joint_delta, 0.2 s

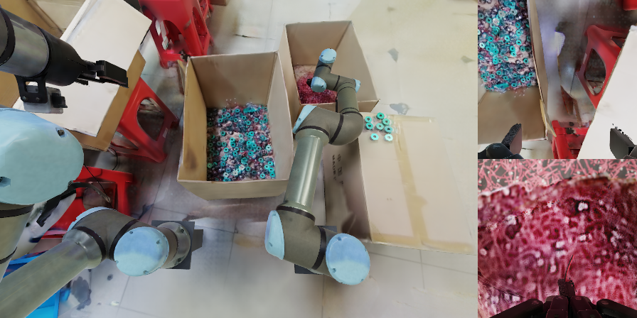R joints 72 7 16 -124 -95 0, 923 -447 122, 16 -14 -98, 31 95 -8, 1. L joints 72 -126 113 -103 -82 -14, 375 325 796, 45 2 -89, 2 100 3, 87. Camera 68 5 1151, 33 2 -94, 3 -100 -1

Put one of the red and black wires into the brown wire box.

R499504495502500500499
